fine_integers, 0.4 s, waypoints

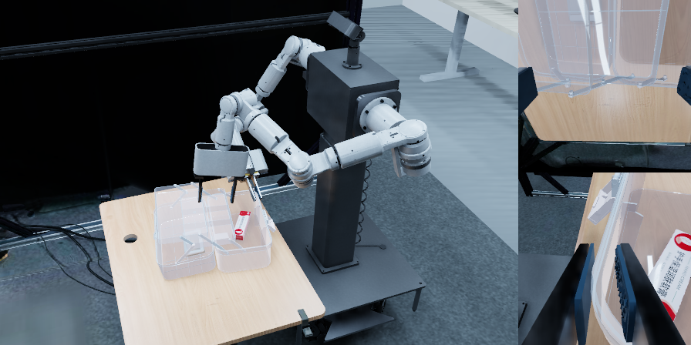R 341 -5 95, -5 86 -51, 100 7 2, 13. L 538 162 260, 18 5 -98, -97 16 -17, 94. Camera 869 1474 1279, -28 -78 -56, -94 34 0
34052,-545,9529,-15186,-16504,-8940,1297,53795,16188,26042,-19262,22625,-1188,9400

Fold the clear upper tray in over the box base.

34052,-545,9529,-15186,-16504,-8940,159,54361,15658,25152,-19310,22633,-1350,8797
